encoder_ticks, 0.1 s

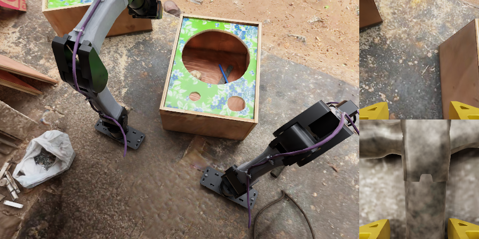R joints -31 109 64 -30 -5 -16, 335 -416 15, 27 -6 -96, -26 -97 -1, 37. L joints 7 88 91 -61 1 -11, 377 274 263, 54 5 -84, 28 -95 12, 40. Camera -166 -124 866, 35 18 -92, 46 -89 0
1693,3286,2773,1710,1989,1871,37,2129,3047,3086,1357,2063,1919,40

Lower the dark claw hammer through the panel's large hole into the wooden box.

1693,3286,2774,1709,1996,1874,38,2129,3047,3086,1357,2063,1919,40
